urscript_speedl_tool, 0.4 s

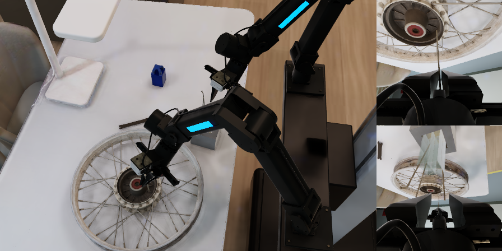R 88 991 706, -46 74 -50, 78 7 -62, 26. L -129 1031 447, -54 68 -49, 65 -2 -76, 1. Camera 1218, 0 85 53, 100 0 0

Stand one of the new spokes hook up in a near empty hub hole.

speedl(in_tool([-0.001, -0.001, 0.000, 0.00, 0.00, 0.00]), a=5) # right
rq_move(176) # right
speedl(in_tool([0.000, 0.001, 0.000, 0.00, 0.00, 0.00]), a=5) # left
rq_move(255) # left
